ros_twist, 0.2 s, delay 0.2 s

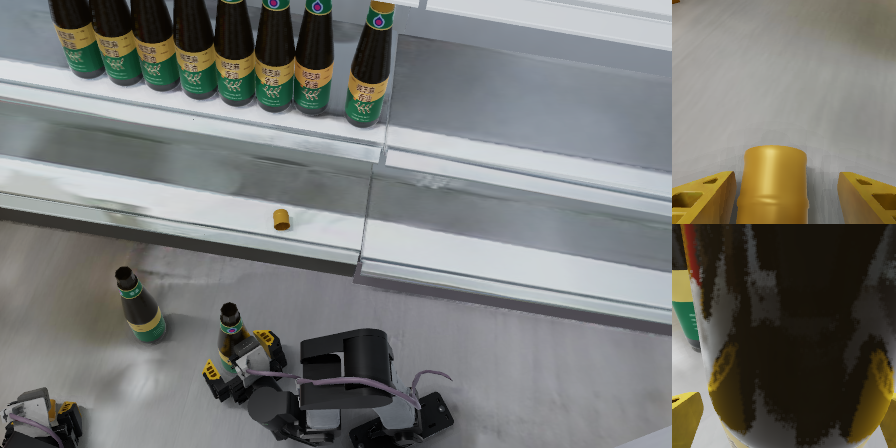R 246 16 74, 96 21 -19, 22 -98 2, 93. L 281 363 21, 84 -11 -54, -12 -99 0, 53. Camera -130 81 1108, 46 -30 -84, -41 -91 10

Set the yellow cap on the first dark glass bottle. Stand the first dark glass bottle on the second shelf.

right_twist: {linear: {x: -0.002, y: 0.002, z: -0.004}, angular: {x: -0.01, y: 0.01, z: 0.01}}
right_gripper: {position: 0.094}
left_twist: {linear: {x: 0.000, y: 0.000, z: 0.000}, angular: {x: 0.01, y: 0.00, z: 0.02}}
left_gripper: {position: 0.054}
